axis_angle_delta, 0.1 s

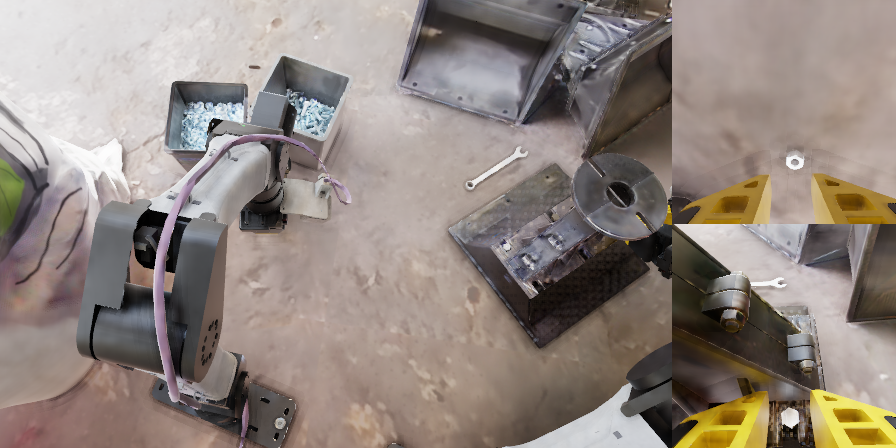R 452 -301 104, 51 68 -53, 80 -60 1, 21. L 278 223 33, 8 5 -100, -92 -38 -9, 20. Camera 17 30 785, 35 11 -93, 37 -93 3

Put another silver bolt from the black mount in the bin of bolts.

right position: 0.2 0.2 -2.3; rotation: -0.07 0.99 -0.10 1.3; gripper: 2.1
left position: -0.3 0.0 -1.8; rotation: -0.24 0.03 -0.97 4.2; gripper: 1.3
